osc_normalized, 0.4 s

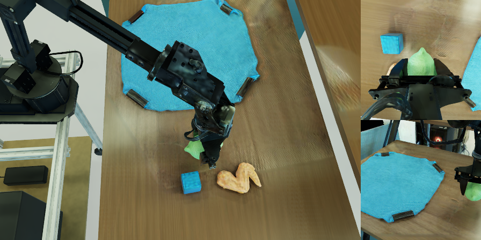R 324 -157 43, 1 -4 -100, -20 98 -4, 43. Camera 285 -350 530, 0 45 -89, 100 -1 -1

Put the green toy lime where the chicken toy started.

[0.019, -0.007, -0.051, 0.002, 0.005, 0.000, -0.31]
